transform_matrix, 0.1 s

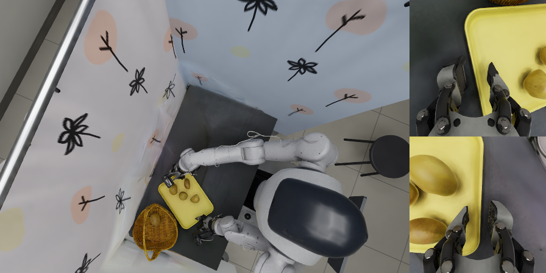R 516 116 23, 25 52 -81, 86 -50 -6, 32. L 284 301 29, 57 32 -76, 71 -66 25, 32. Camera 393 -28 1371, 4 -10 -99, -92 -40 0
right matrix: 0.436 0.865 0.250 0.516 0.690 -0.499 0.524 0.116 0.578 -0.056 -0.814 0.023; gripper: 0.032
left matrix: 0.422 0.706 0.569 0.284 0.679 -0.662 0.318 0.301 0.602 0.252 -0.758 0.029; gripper: 0.032

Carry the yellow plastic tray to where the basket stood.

right matrix: 0.433 0.867 0.247 0.516 0.693 -0.496 0.524 0.117 0.577 -0.056 -0.815 0.017
left matrix: 0.420 0.707 0.568 0.284 0.681 -0.660 0.318 0.301 0.600 0.253 -0.759 0.022
